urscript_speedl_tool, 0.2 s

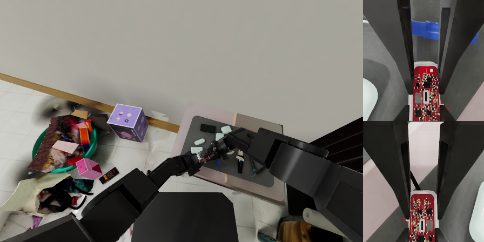R 135 741 213, -65 71 -28, -39 0 92, 19. L 105 748 202, 71 64 30, 39 0 -92, 22. Base. Camera 764, 0 86 51, 100 -1 0

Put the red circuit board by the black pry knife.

speedl(in_tool([0.012, -0.009, -0.033, 0.08, -0.09, 0.02]), a=5) # right
rq_move(219) # right
speedl(in_tool([0.000, 0.000, 0.000, 0.00, 0.00, 0.00]), a=5) # left
rq_move(211) # left
set_base([0.000, 0.000, 0.00])
